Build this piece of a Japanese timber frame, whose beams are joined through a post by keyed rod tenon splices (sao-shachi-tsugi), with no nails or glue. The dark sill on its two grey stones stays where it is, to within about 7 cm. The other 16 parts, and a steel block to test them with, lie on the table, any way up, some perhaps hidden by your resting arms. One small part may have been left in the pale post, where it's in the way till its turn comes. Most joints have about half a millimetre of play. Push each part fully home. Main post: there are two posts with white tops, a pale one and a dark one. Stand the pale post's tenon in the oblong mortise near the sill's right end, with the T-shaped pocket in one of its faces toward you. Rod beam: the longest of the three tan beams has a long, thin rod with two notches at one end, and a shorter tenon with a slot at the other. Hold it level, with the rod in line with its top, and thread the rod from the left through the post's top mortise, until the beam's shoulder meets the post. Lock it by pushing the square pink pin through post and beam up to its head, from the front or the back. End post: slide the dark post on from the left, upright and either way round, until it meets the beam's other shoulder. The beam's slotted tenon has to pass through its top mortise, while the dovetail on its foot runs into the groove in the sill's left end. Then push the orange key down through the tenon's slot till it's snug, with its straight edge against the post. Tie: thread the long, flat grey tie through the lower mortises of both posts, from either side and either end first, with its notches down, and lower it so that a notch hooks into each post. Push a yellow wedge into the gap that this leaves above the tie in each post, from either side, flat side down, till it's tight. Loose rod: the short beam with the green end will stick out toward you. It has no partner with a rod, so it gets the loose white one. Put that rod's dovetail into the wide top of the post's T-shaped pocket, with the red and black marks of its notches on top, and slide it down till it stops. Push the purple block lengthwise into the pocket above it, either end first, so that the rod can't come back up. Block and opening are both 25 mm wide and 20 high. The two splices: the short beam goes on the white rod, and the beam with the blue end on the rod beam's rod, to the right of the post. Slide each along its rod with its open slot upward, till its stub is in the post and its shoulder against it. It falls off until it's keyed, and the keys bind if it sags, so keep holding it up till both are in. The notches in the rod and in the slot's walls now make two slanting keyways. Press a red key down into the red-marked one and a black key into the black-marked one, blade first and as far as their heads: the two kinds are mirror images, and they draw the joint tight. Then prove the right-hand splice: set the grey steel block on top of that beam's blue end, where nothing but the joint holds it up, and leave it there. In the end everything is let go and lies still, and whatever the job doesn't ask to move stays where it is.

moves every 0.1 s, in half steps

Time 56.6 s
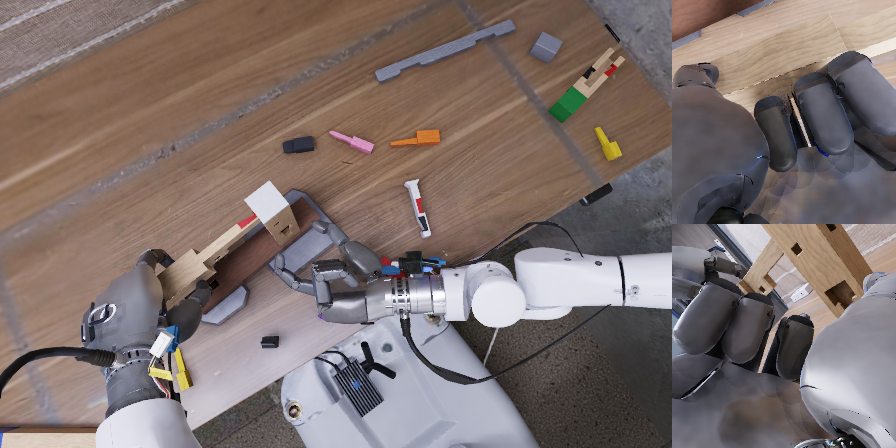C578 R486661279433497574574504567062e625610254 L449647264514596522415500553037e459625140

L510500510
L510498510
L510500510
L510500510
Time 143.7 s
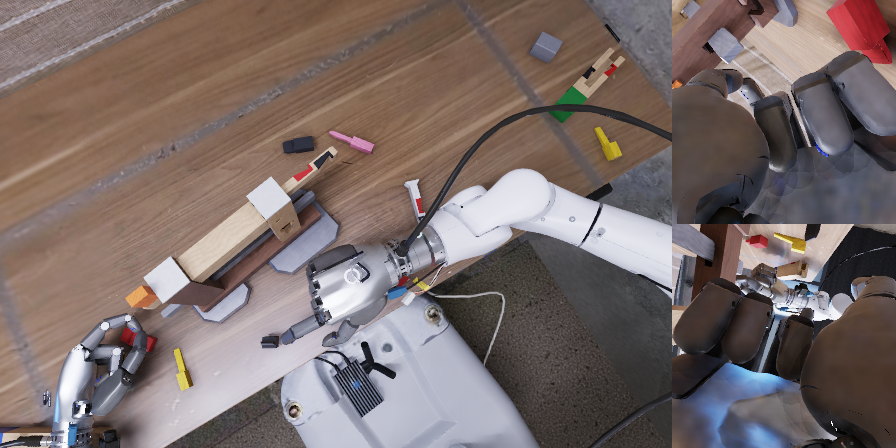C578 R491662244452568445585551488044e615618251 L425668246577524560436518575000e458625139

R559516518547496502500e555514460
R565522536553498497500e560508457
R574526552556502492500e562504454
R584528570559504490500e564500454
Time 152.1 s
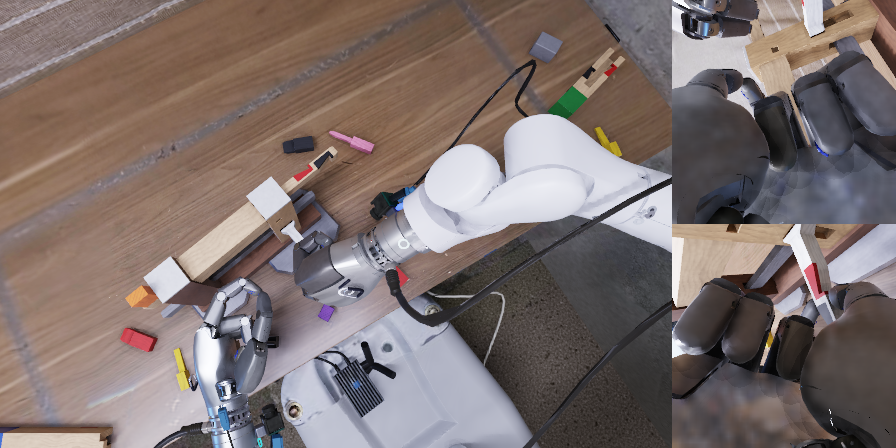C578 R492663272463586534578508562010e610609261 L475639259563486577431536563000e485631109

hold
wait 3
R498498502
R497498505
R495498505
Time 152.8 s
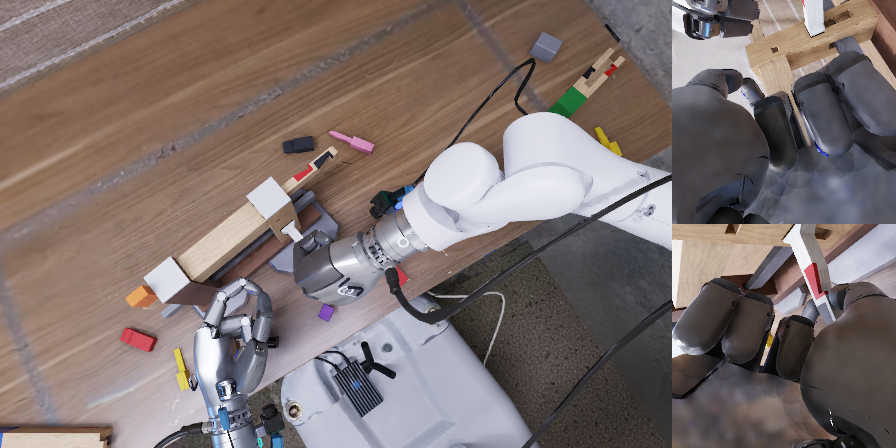C578 R492663272464587534578508562010e610608261 L475639259563486577431536563000e485631109

R495500503
R495500503e500488510
R495500505e502486510
R495500505
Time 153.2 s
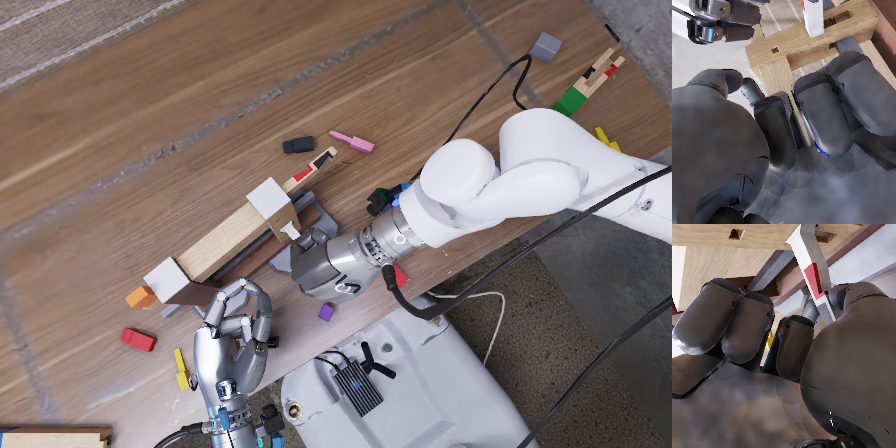C578 R491663273463587534578508562010e610607263 L475639259563486577431536563000e485631109

R495502505
R495502505
R495500505
R495500505
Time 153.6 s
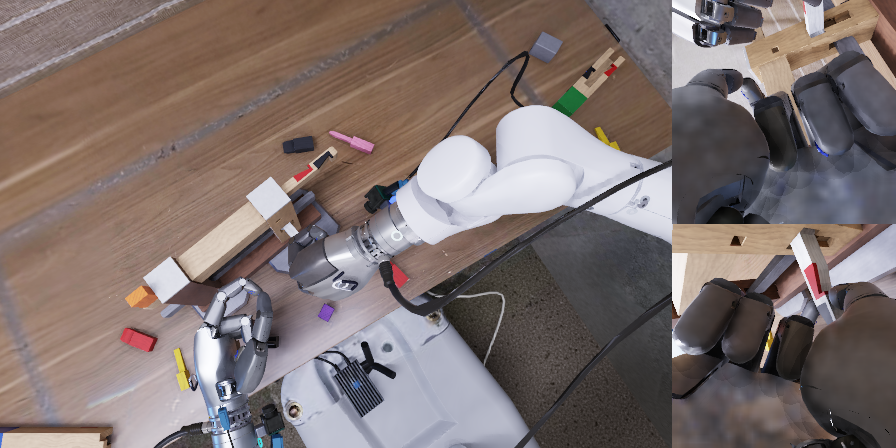C578 R490663274463587534578508562010e609606263 L475639259563486577431536563000e485631109

R495500505
R496500503e500490508
R496500503e502488508
R497500505
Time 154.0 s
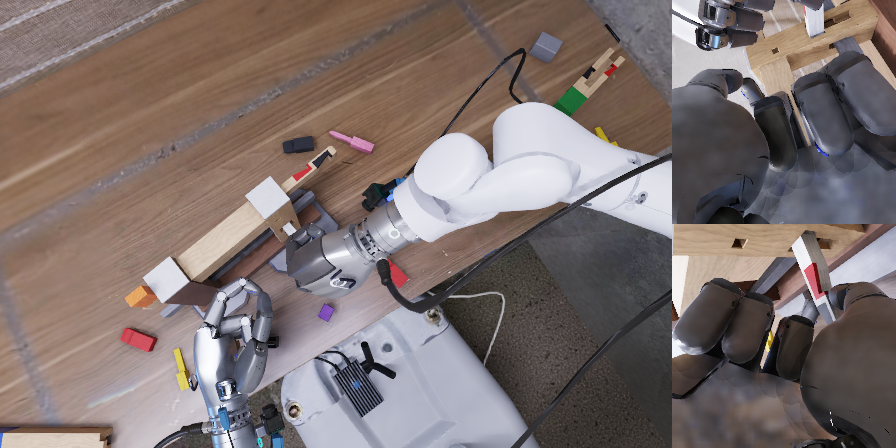C578 R489663274463587534578508562010e608605264 L475639259563486577431536563000e485631109

R497498507
R497496507502500502492
R500500500500500500492
hold
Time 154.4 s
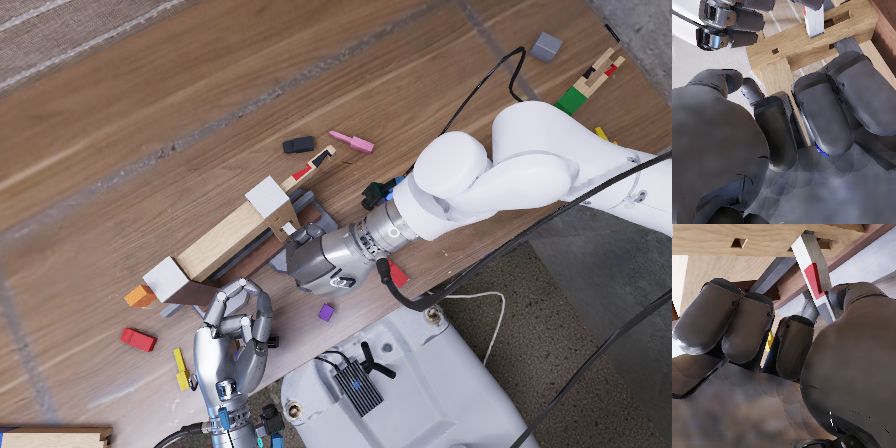C578 R489663275463587534577508563010e608604264 L475639259563486577431536563000e485631109

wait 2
R500502502
R500506502
R500510502
R500512502
R500514502
R500514502
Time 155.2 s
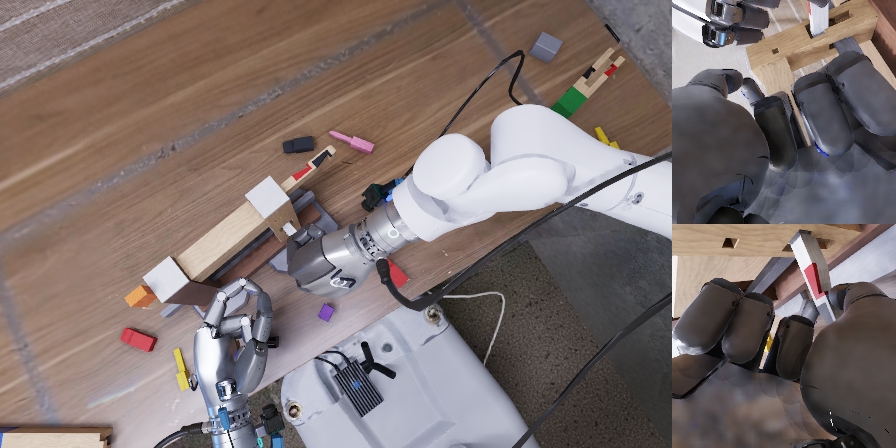C578 R489665275463587533577508563010e608605264 L475639259563486577431536563000e485631109

R500514502
R500512502
R500512502
R500512502
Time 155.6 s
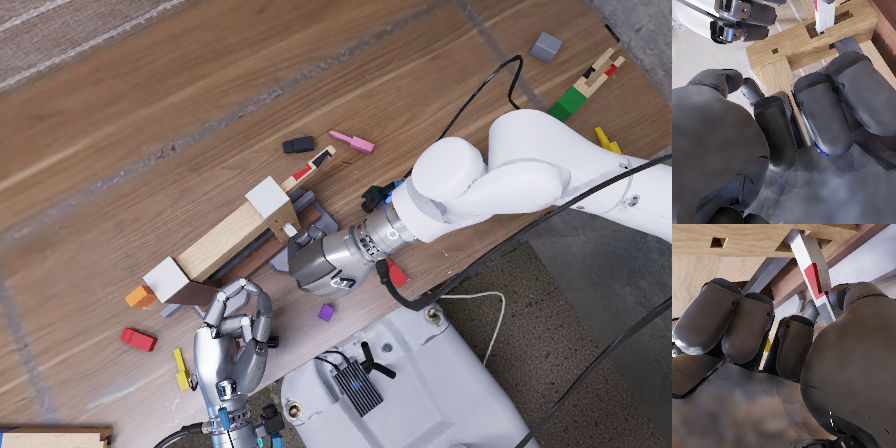C578 R489667275463587533577509563010e608605264 L475639259563486577431536563000e485631109

R500512502
R500508502
R500506502
R500504502
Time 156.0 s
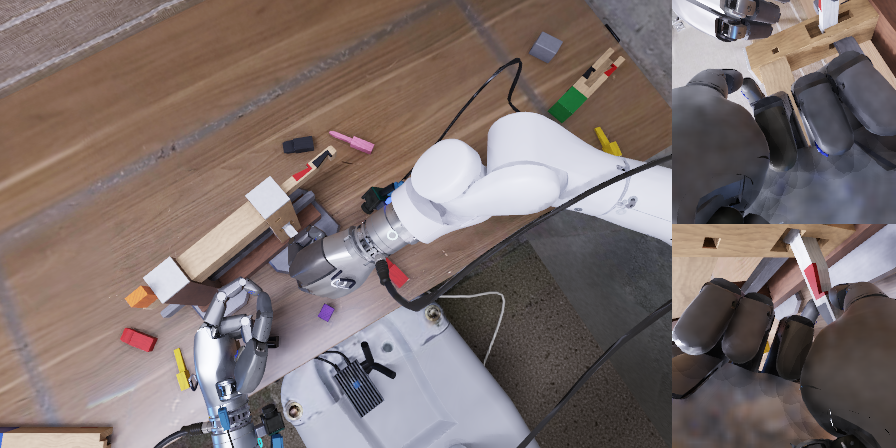C578 R489668275463587533577509563010e608606264 L475639259563486577431536563000e485631109

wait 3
R500502502500500498527
R500502502500500498527
R500500502500500500519
R499498496
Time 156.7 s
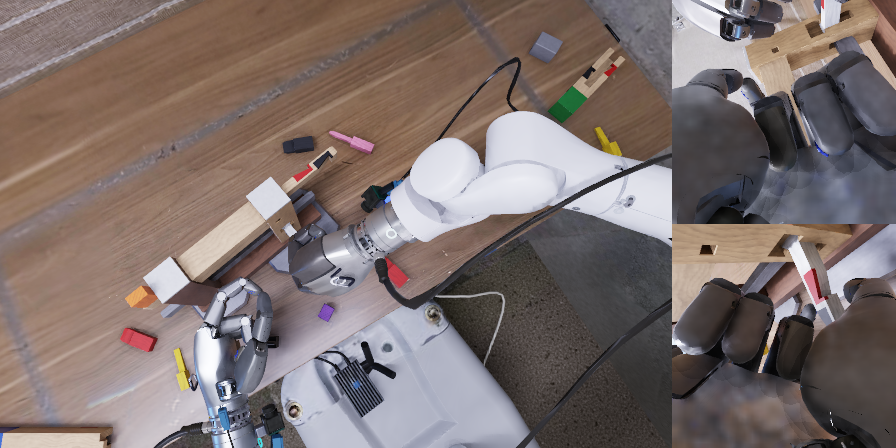C578 R490669275464587534578508562032e608606264 L475639259563486577431536563000e485631109

R499498496
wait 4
R509480492
R515462485
R527442492496502503500
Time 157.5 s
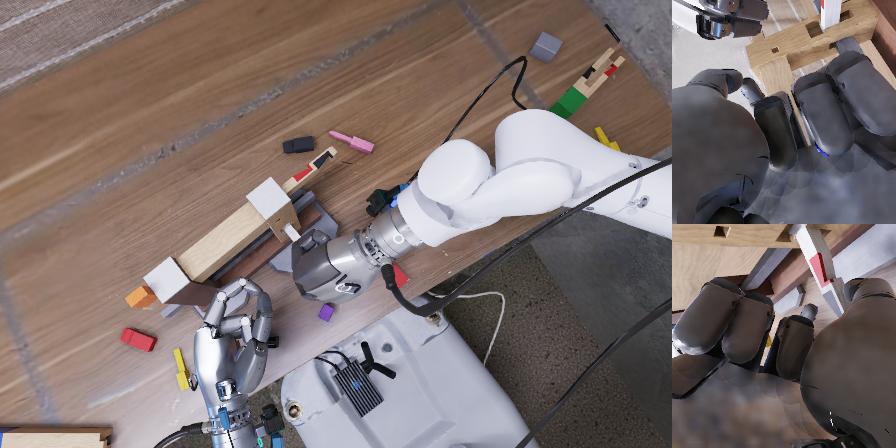C578 R492664272464588532577510563032e611604264 L475639259563486577431536563000e485631109

R539436500493504504500
R556436525485508507500
R567438537476510511500
R579442555468514515500
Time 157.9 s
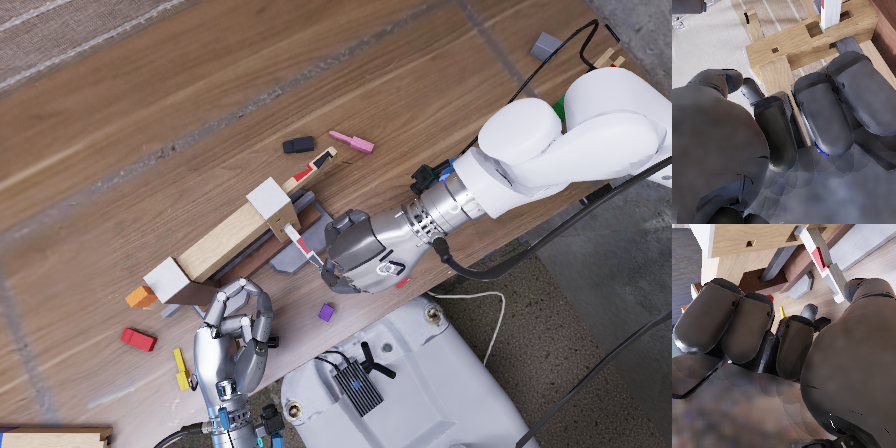C578 R503651274459589519579524557032e622598263 L475639259563486577431536563000e485631109

R586442562464516516500
R588448567466516515500
R583450564466514515500
R568460551472512512500
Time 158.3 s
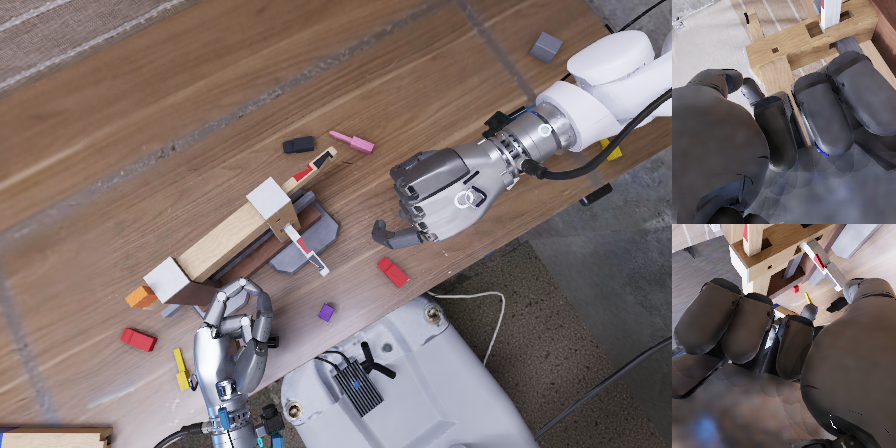C578 R520640284450587501579545542032e633590261 L475639259563486577431536563000e485631109

R554468544477512509500
R537478529485508505500
R529488522490506502500
R513494512494502501500
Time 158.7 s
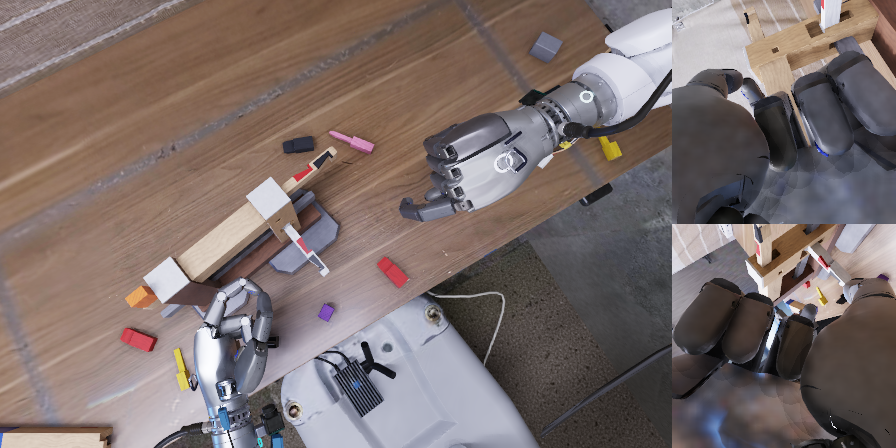C578 R527637288447585494579552534032e636588260 L475639259563486577431536563000e485631109

R504496507
R499498504
hold
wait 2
L507492503503504504500e497500505
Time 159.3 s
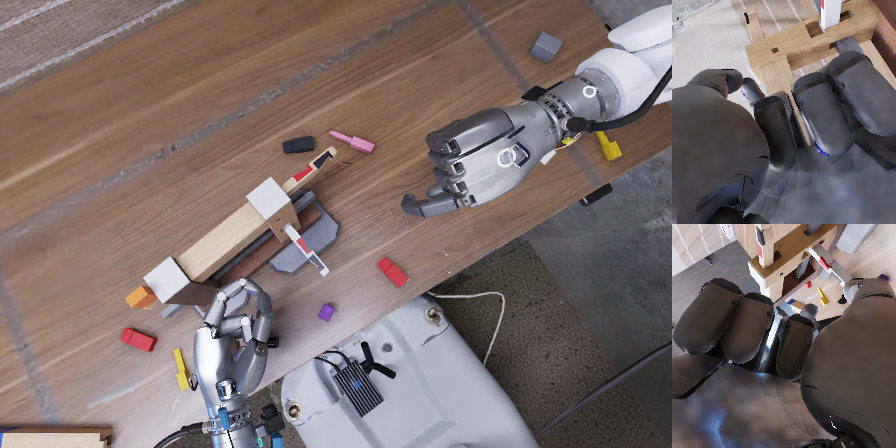C578 R527636289447584494579552533032e636587260 L475639259563486576431536563000e485631109

L525474511509512514500e487502515
L551454518515524532500e474504530
L576442523520534547500e458504544
L596442519524544558500e446500556
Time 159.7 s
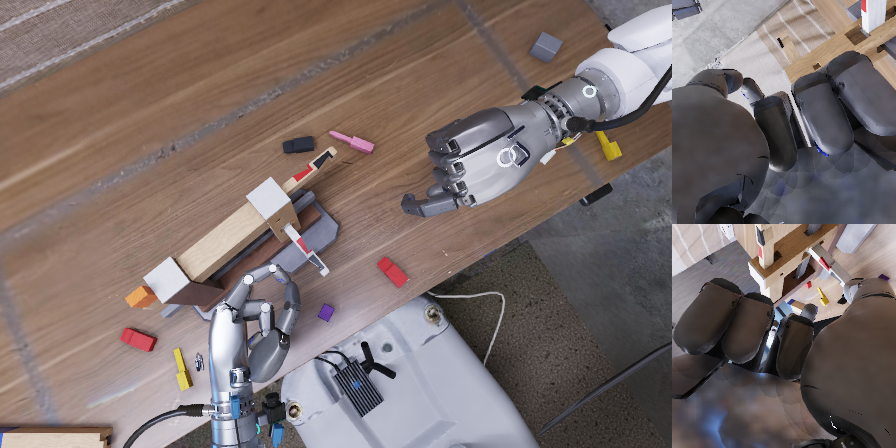C578 R527636289447584494579552533032e636587260 L488630262579496562439511579000e480632115

L612462509523552571500e439496568
L614498497521556581500e434490573
L600538481516558588500e430482578
L570580471509558594500e430474578
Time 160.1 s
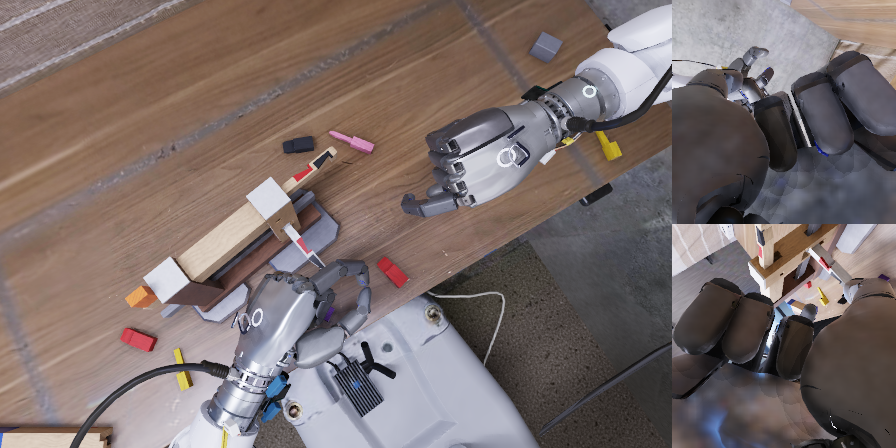C578 R527636289447584494579552533032e636587260 L511634259586542528481475595000e467629129

L523610464504556597500e432468576
L474624465500550596500e435462571
L430622468494540589500e441460561
L402610471491532582500e449460551
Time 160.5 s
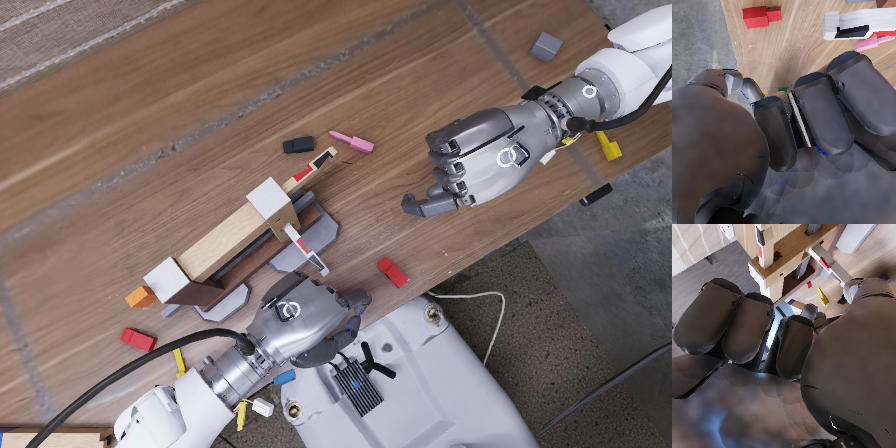C578 R527636289447584494579552533032e636587260 L505660250547588502530482594000e456623141

L391588476492524569500e458462542
L405558483492518551500e470470531
L434530489494510530500e482480520
L471510498499504513500e491492508
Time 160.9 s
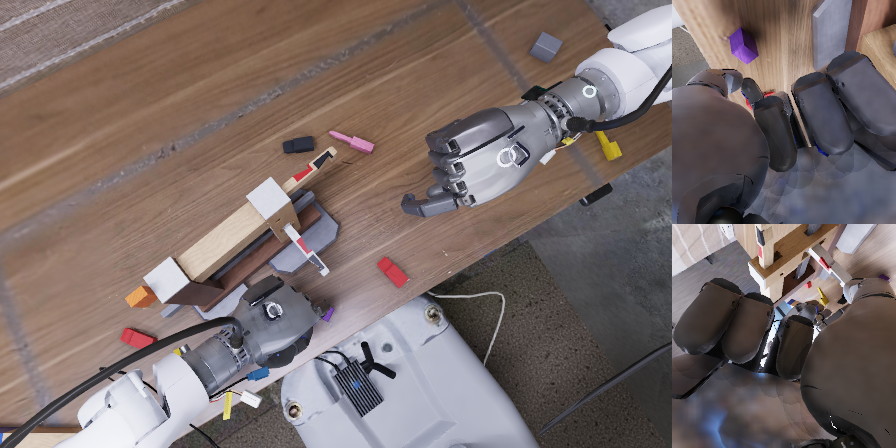C578 R527636289447584494579552533032e636587260 L490671247518598495543497590000e451618147

L491504498
L497502496
hold
hold
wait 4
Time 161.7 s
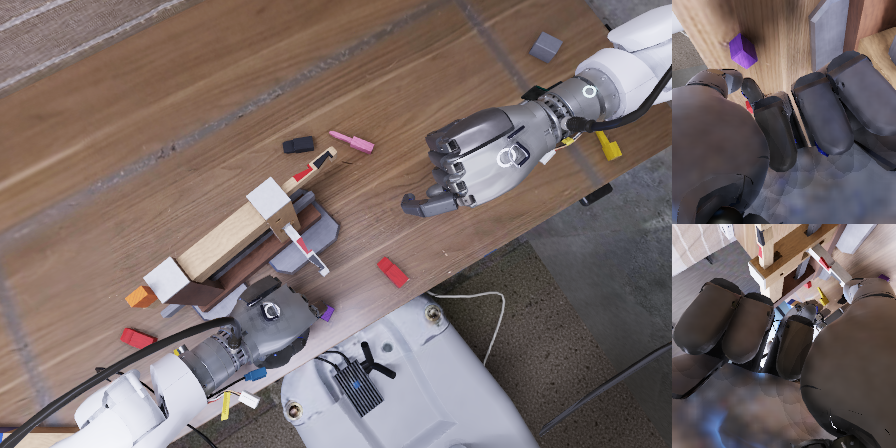C578 R527636289447584494579552533032e636587260 L489671247517598495543498590000e450618147

L503506504500500500540
L506512507500500500540
L509516512500500500533
L512518516500500500516
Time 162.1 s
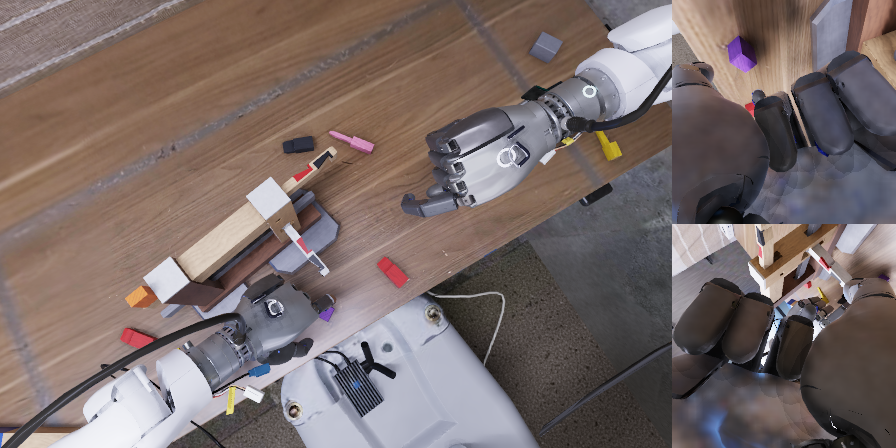C578 R527636289447584494579552533032e636587260 L490673248516599494543498590045e451619148

L514522519500502500507
L517524521
L517538521
L518550517
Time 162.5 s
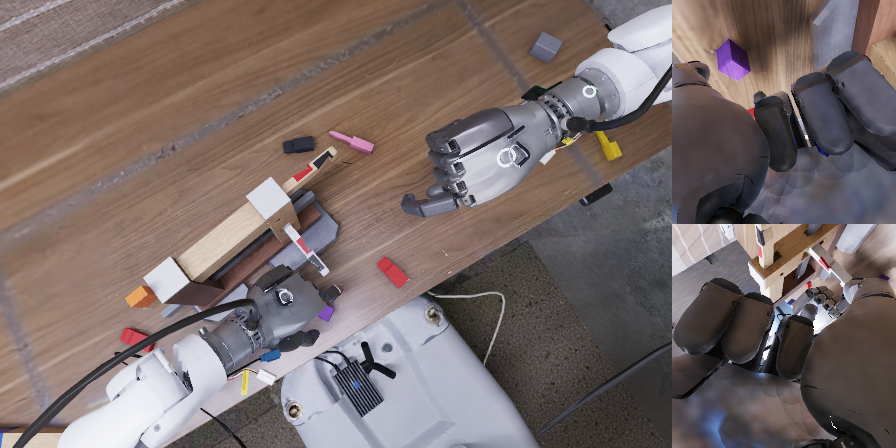C578 R527636289447584494579552533032e636587260 L492680252515599494544498590051e454620153

L515548505500500498489
L515538501500500498489
L508526498500500500495
L506514499
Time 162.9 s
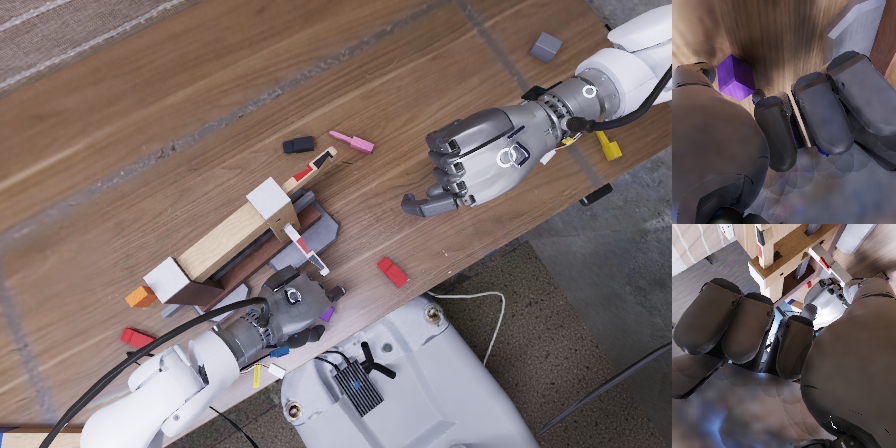C578 R527636289447584494579552533032e636587260 L494687252516599494544498590043e456622154

L504506499500500498460
L502502500500500498460
L502502500500500500480
L502502502500500500480
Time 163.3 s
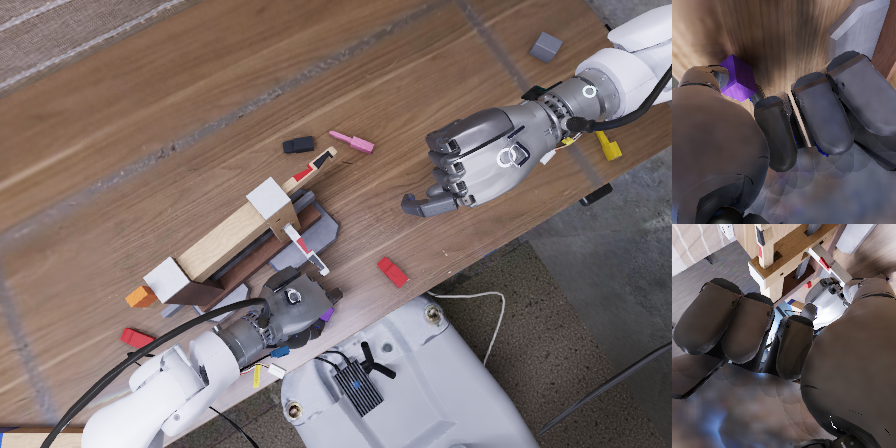C578 R527636289447584494579552533032e636587260 L494687252516599494544498590022e456622154

L502500502500500500480
L500478500
L500456500
L496442503
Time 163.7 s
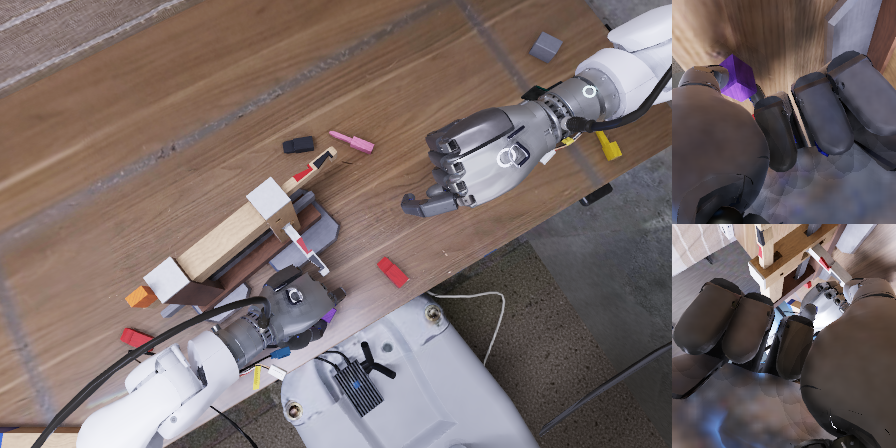C578 R527636289447584494579552533032e636587260 L495682252517598493545498589022e455621153

L495442503e480484492
L495464503e483486495
L495488503
hold
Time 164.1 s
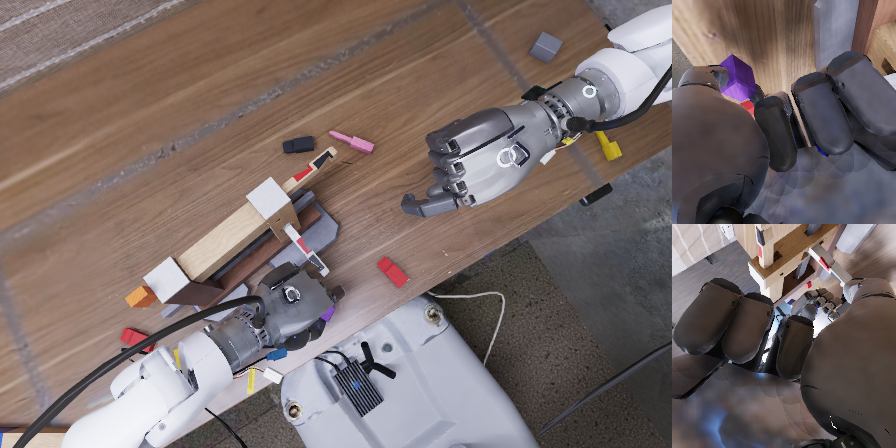C578 R527636289447584494579552533032e636587260 L495676252516598494545498590022e453620152

hold
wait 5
L497460507508502511490
L495420513514502519490
L498390521524506528490
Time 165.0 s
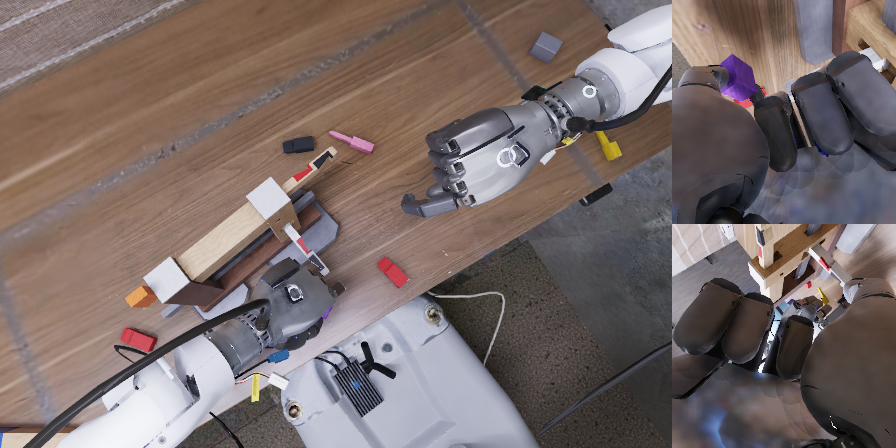C578 R527636289447584494579552533032e636587260 L494667254507600500546497589022e452619151

L494392522530506535490
L495430526535508540490
L496468527536508544490
L503498524536508544490
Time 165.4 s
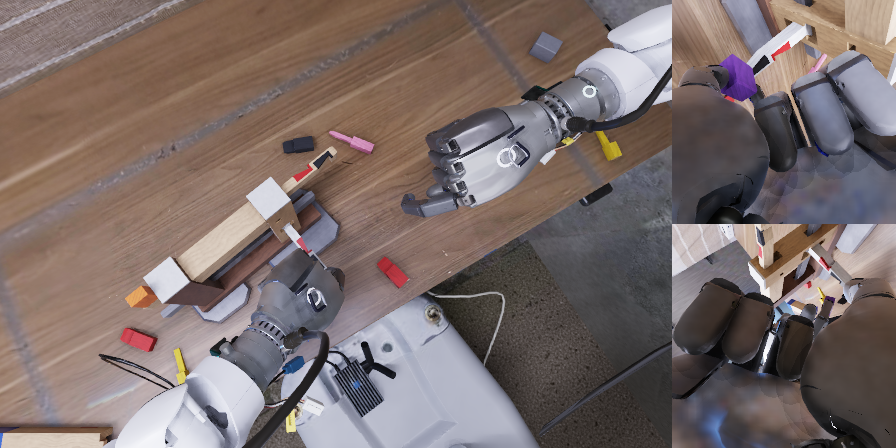C578 R527636289447584494579552533032e636587260 L490656260476594524551491585022e451618148

L509502525537510541490
L511508522535510542490
L512512520533510542490
L516516519533512542490
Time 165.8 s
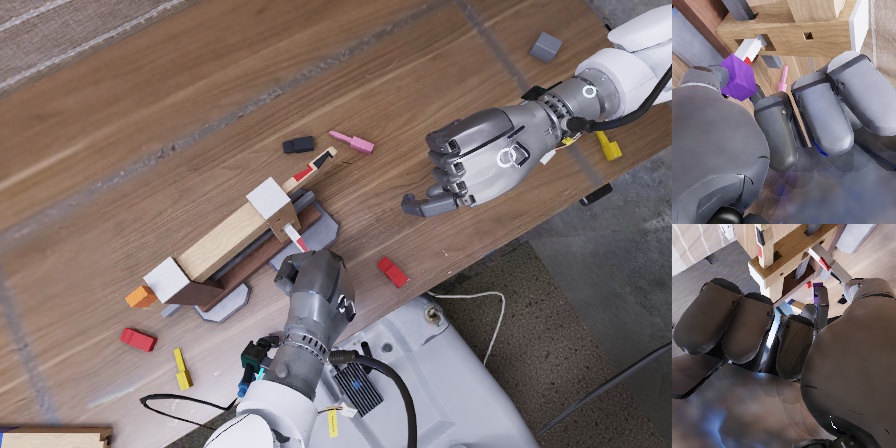C578 R527636289447584494579552533032e636587260 L488656267449571549559488580022e455622142

L514520518534512544490
L515524515534512544490
L517528515531512542490
L517530513526510537490
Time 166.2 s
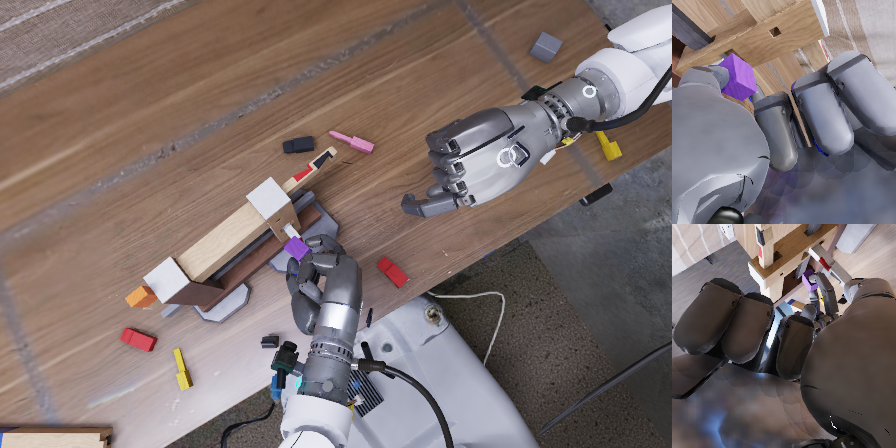C578 R527636289447584494579552533032e636587260 L487657274434535567568489573022e458624135

L511532514524508536490
L505532515517508525490
L501534514510506516490
L491520516506502511490
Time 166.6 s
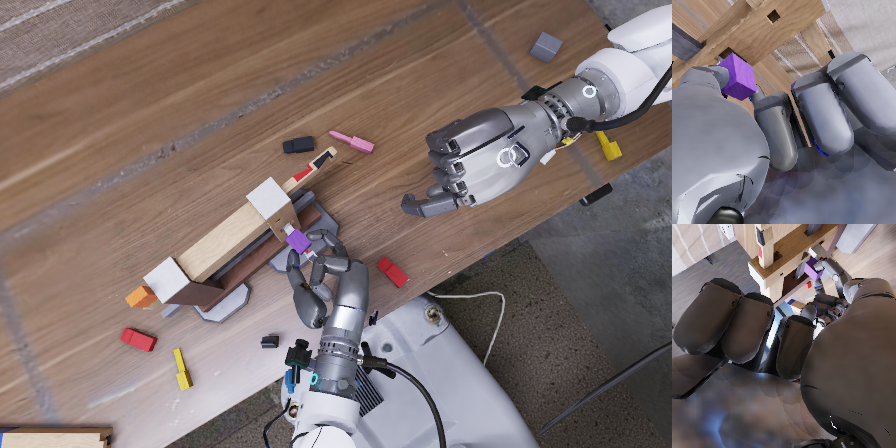C578 R527636289447584494579552533032e636587260 L486662277433515572572492569022e459625135

L495512513506502507490
L500506508
L502504502
hold
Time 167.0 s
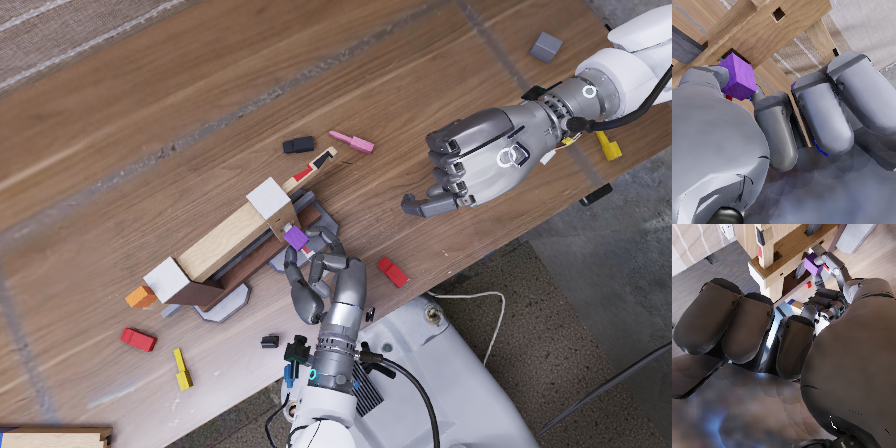C578 R527636289447584494579552533032e636587260 L485663278433512573573493568022e459626136

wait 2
L499502506500502498490
L496504511498504498490
L491504508
L491500504
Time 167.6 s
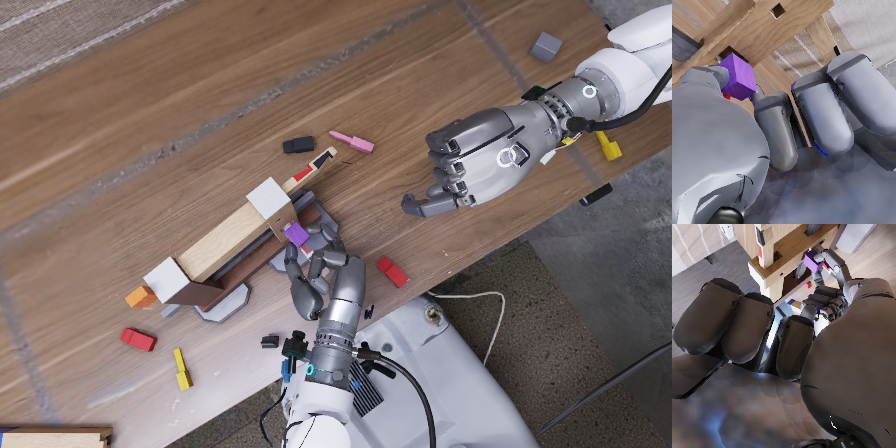C578 R527636289447584494579552533032e636587260 L486663279434513574574493567022e459625137

L496500501
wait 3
L496500501498504498490
L496500499495508497490
L492498500493510497490
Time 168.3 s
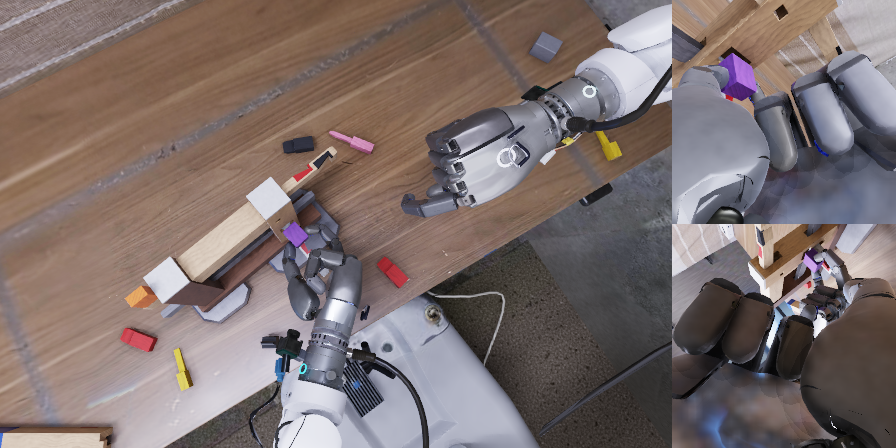C578 R527636289447584494579552533032e636587260 L485664279437516576576493564022e457624136

L496498499493510497490
L496498499498506498490
hold
hold
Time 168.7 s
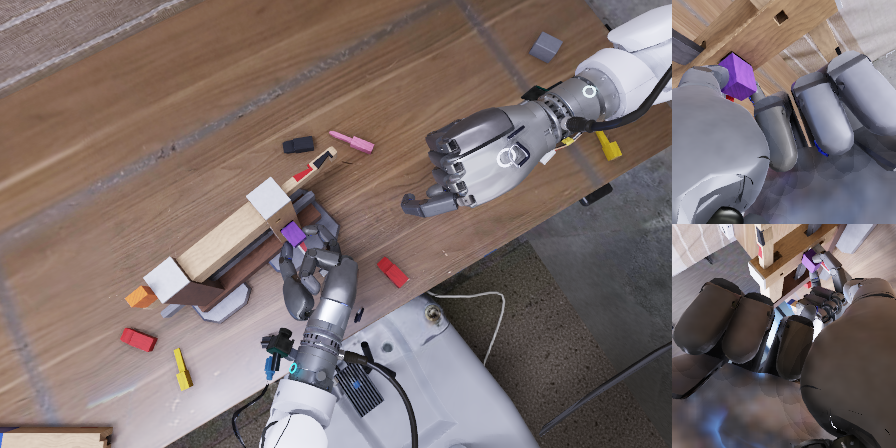C578 R527636289447584494579552533032e636587260 L484663279440517578578494562022e455622136

hold
hold
L498502502
L497502505
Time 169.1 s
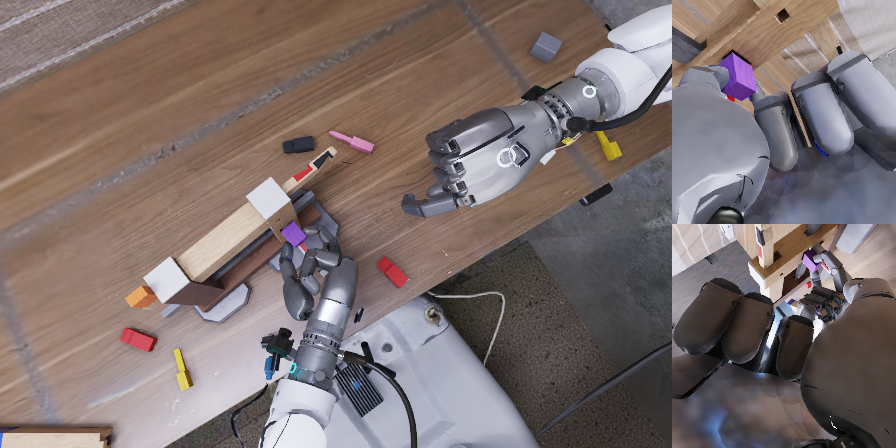C578 R527636289447584494579552533032e636587260 L484663279440518578579494562022e455622136

L495500505
L495498505
L495498505
L493496506
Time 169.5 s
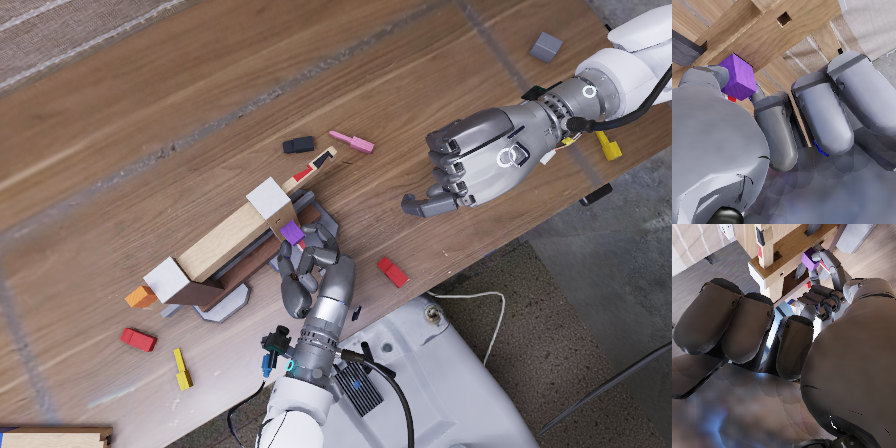C578 R527636289447584493579552533032e636587260 L484663280441518578579493561022e455622137

L493496506
L491496506
L491498508
L489498508
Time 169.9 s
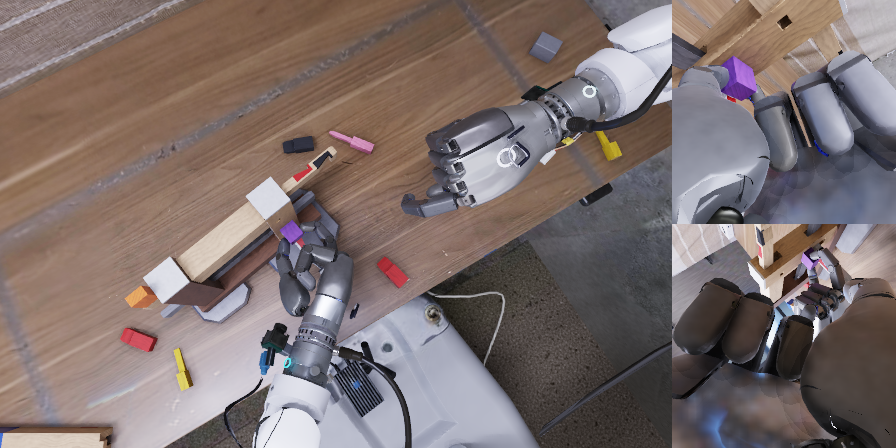C578 R527636289447584493579552533032e636587260 L483663281441518578579493561022e455622137

L491498508
L491498506
L491498506
L489498508
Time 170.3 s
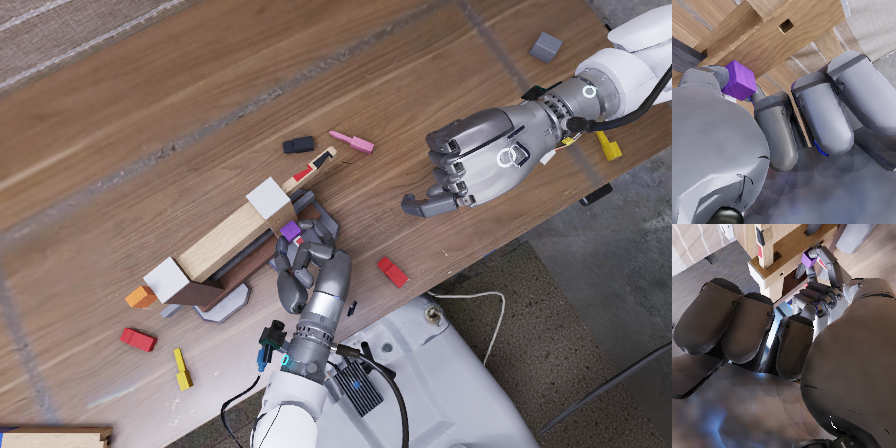C578 R527636289447584493579552533032e636587260 L482663282441518578579493561022e454622138

L487496507
L487494505500498502490
L500500500500500500490
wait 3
L498500500500500500527
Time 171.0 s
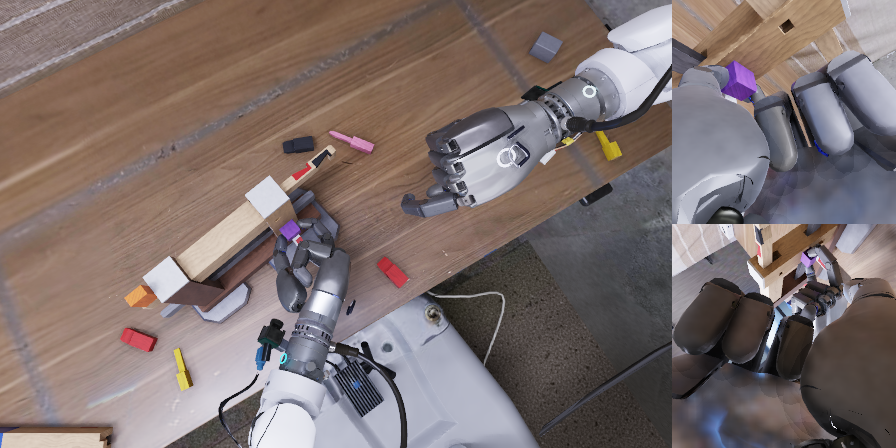C578 R527636289447584493579552533032e636587260 L482663282441518579579493561022e454622138

L498500500500500500527
L498500500500500500521
hold
hold
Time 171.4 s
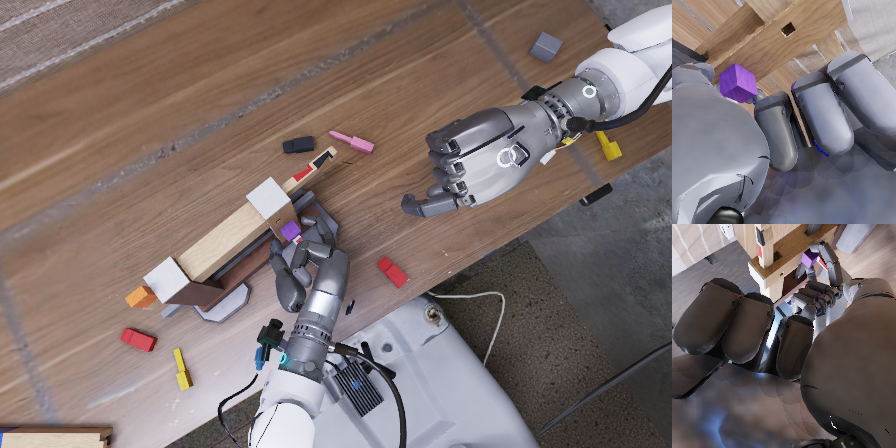C578 R527636289447584493579552533032e636587260 L482663282441518578579493561044e454621138

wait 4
L511486485
L522474469
L529470463
L527476464
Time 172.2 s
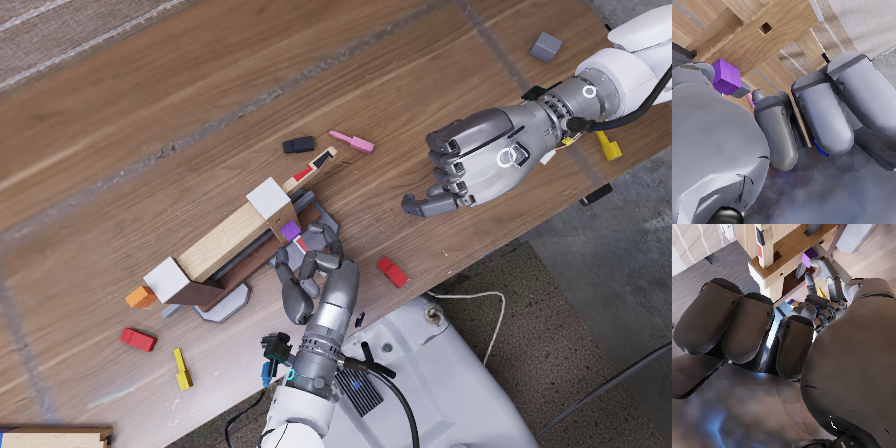C578 R527636289447584493579552533032e636587260 L485658277441518579579493561044e453620135

L521482471
L514488479
L508496488
L503500495
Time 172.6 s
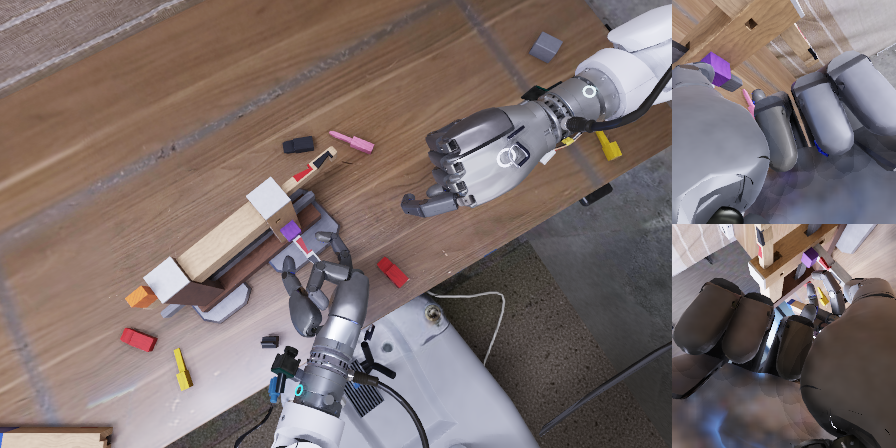C578 R527636289447584493579552533032e636588260 L488656274441518579579493561044e453619133

hold
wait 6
R501508496502500500500e503502495
R501530485507498496500e504512491
R501558473513492493500e505526485
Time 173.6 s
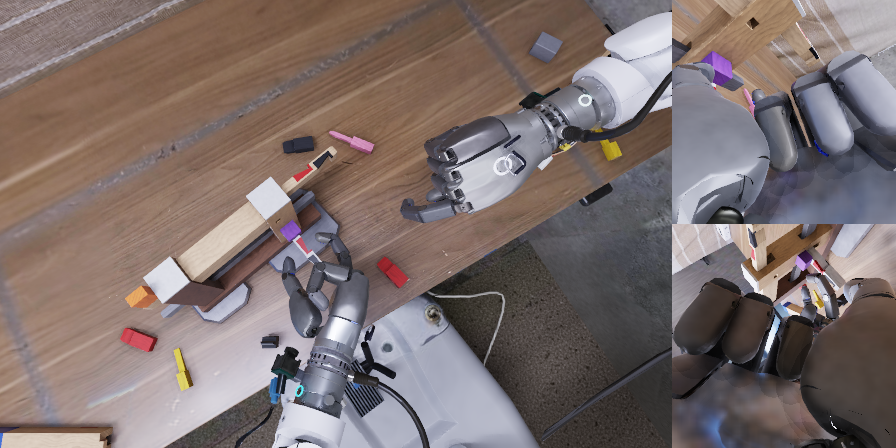C578 R528640288449586496580549536032e636589259 L488656274441518579579493561044e453619132

R500578459517488494500e505538476
R501588447522488495500e511548465
R505596438527486494500e519554453
R507594437531486493500e521554445
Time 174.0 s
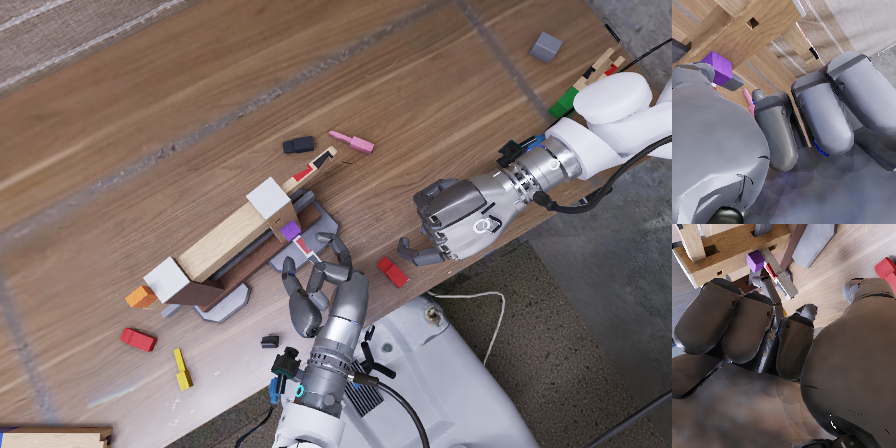C578 R528657280453588506578539548032e638597253 L488656274441518579579493561044e453619132

R510584439532488497500e526552437
R515572444535488499500e532546428
R520560449535490499500e535540423
R524542456535492501500e539530420
